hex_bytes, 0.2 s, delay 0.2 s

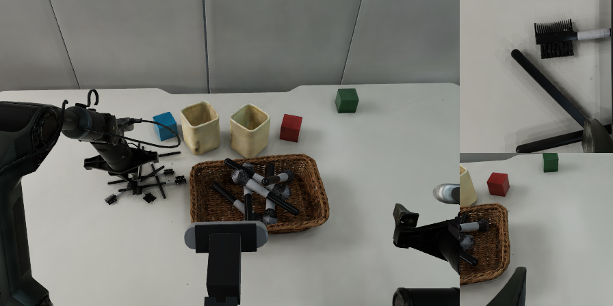R 310 546 357, 2 50 86, 100 5 -5, 101. L -239 802 642, 8 96 26, 99 -9 5, 17. Camera 834, 0 75 66, 100 0 0

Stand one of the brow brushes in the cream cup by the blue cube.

8008008008008008000148017F37FD8177FE7FDD7A
